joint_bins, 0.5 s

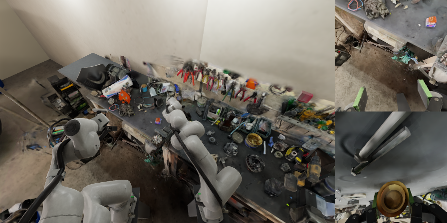R joints 37 64 -33 -69 -2 96 -46, 619 -267 23, -36 -61 -71, 87 -50 -1, 48. L joints 5 -62 5 -160 0 127 10, 356 357 399, 50 0 -86, -1 -100 -1, 88. Camera -125 -31 1152, 63 -1 -78, -4 -100 -2

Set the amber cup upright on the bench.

130 122 126 125 127 126 126 23 128 128 128 128 128 128 128 255
